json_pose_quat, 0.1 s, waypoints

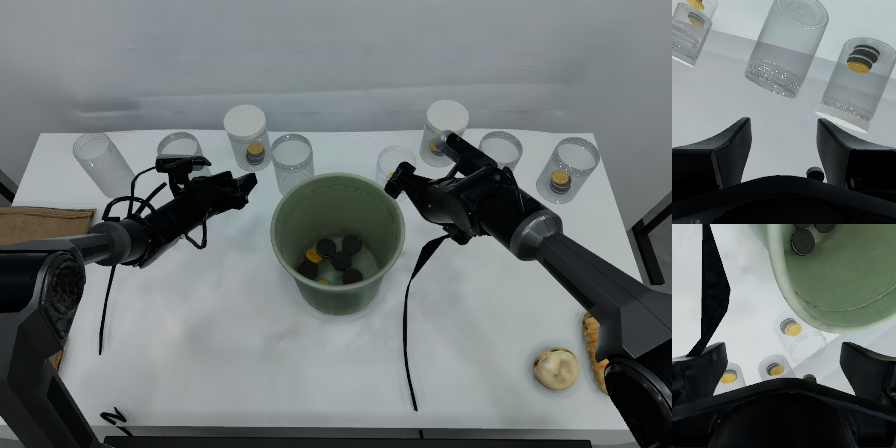R 404 -123 214, 49 14 -86, 43 82 37, 99. L 486 195 166, 78 -48 -40, 32 86 -40, 51. Camera 0 0 864, 49 2 -87, 2 -100 -2
{"right": {"position": [0.404, -0.123, 0.214], "rotation": [0.222, 0.266, 0.928, 0.138], "gripper": 0.099}, "left": {"position": [0.486, 0.195, 0.166], "rotation": [0.481, 0.044, 0.836, -0.262], "gripper": 0.051}}

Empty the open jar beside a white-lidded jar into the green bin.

{"right": {"position": [0.458, -0.141, 0.203], "rotation": [0.295, 0.187, 0.927, 0.138], "gripper": 0.100}, "left": {"position": [0.441, 0.189, 0.194], "rotation": [0.422, -0.082, 0.867, -0.253], "gripper": 0.050}}
